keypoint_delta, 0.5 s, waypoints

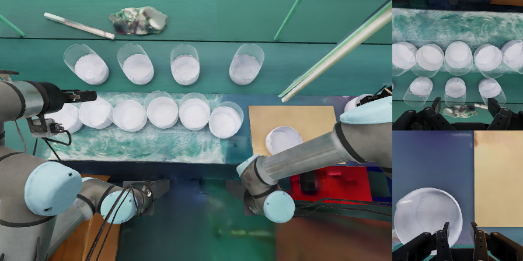R 833 787 310, 0 100 0, -100 0 -1, 44. L -360 481 227, -1 88 48, -100 0 -1, 88. Camera 910, 0 97 23, 100 0 0

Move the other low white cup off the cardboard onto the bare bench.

R339474411495499499504499499
